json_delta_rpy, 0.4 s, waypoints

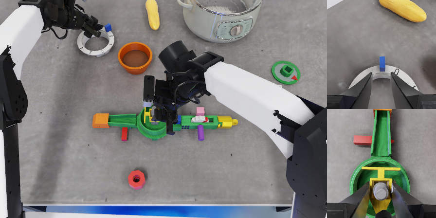R 320 21 72, -2 47 -88, 100 3 0, 25. L 617 214 80, 54 -45 -71, -65 -76 0, 23. Camera 4 -1 706, 46 0 -89, 3 -100 2

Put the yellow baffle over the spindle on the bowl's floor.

{"right": {"position": {"x": 0.2, "y": -0.9, "z": -18.1}, "rotation": {"roll": -0.2, "pitch": 0.4, "yaw": -0.1}, "grip": 0.00}, "left": {"position": {"x": 0.0, "y": 0.0, "z": 0.2}, "rotation": {"roll": 0.0, "pitch": 0.0, "yaw": 0.1}}}
